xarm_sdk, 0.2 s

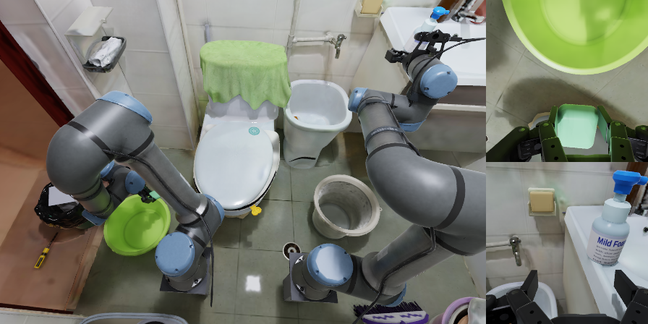R 667 -504 879, 94 -17 -29, -16 -99 5, 87. L 329 480 293, 10 -28 -96, 81 58 -9, 48. Camera -179 28 1376, 56 2 -83, 6 -100 2
right.set_servo_cartesian([666.5, -504.1, 878.8, 169.6, -72.9, 0.8])
right.set_gripper_position(843)
left.set_servo_cartesian([328.5, 479.6, 293.2, -174.7, 16.4, 127.3])
left.set_gripper_position(466)

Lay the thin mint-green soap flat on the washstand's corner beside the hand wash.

right.set_servo_cartesian([638.8, -450.0, 861.4, 159.0, -68.8, 19.8])
right.set_gripper_position(846)
left.set_servo_cartesian([369.4, 450.5, 357.3, -176.0, 16.6, 118.4])
left.set_gripper_position(80)
